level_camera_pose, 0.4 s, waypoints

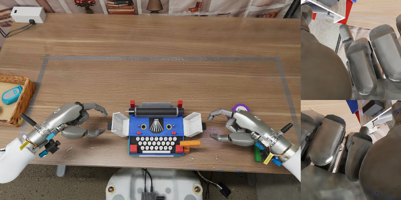R 196 662 221, -75 66 1, 1 3 -100, 41, tips -65 -139 231, -63 -191 233, -30 -138 134, -6 -138 134, 8 -149 123. L -159 654 236, 74 67 -2, 4 -2 100, 41, tips -68 140 222, -68 194 223, -35 150 122, -17 156 123, 5 158 114. Camera 778, -1 90 44, 100 1 0
R549666305425566501501503400041t500500500i500500500m500500500r500500500l500500500 L460664309574567498504498600041t500500500i500500500m500500500r500500500l500500500

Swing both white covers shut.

R549666309423564501500500400042 L460666309576565500500499600042
